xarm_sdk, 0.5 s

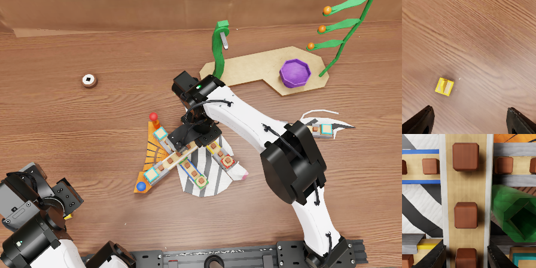R 326 43 64, -12 15 -98, 80 59 -1, 31. L 164 378 185, 41 28 -87, 57 -82 0, 60. Camera 44 46 888, 34 -2 -94, -6 -100 0
right.set_servo_cartesian([326.4, 43.4, 63.5, -179.5, -11.0, 126.4])
right.set_gripper_position(281)
left.set_servo_cartesian([164.3, 377.8, 184.6, 180.0, -29.9, 34.9])
left.set_gripper_position(540)

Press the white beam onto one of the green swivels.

right.set_servo_cartesian([327.3, 40.1, 66.6, -179.3, -10.1, 126.0])
right.set_gripper_position(0)
left.set_servo_cartesian([164.1, 377.6, 184.4, 180.0, -29.8, 34.9])
left.set_gripper_position(539)
